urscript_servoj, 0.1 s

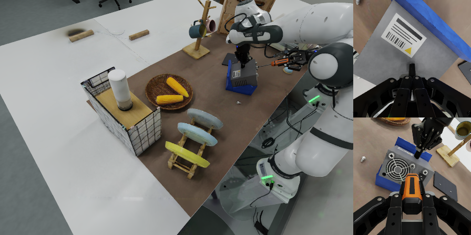R joints -4 -56 72 -157 107 169 -79, 327 -14 211, 74 44 -52, 65 -65 39, 25. L joints -3 16 -27 -102 -13 105 -91, 484 68 134, -32 -19 -93, 89 -40 -23, 0. Camera 254 958 743, 34 -44 -83, -72 -69 8
servoj([-0.0776, -0.9721, 1.2517, -2.7327, 1.8649, 2.9458, -1.3724]) # right
rq_move(183) # right
servoj([-0.0582, 0.2865, -0.4650, -1.7861, -0.2189, 1.8356, -1.5942]) # left
rq_move(254) # left

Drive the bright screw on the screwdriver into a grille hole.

servoj([-0.0516, -0.8842, 1.2297, -2.7148, 1.8579, 3.0263, -1.1486]) # right
rq_move(254) # right
servoj([-0.0631, 0.2910, -0.4685, -1.7964, -0.2212, 1.8300, -1.6000]) # left
rq_move(255) # left
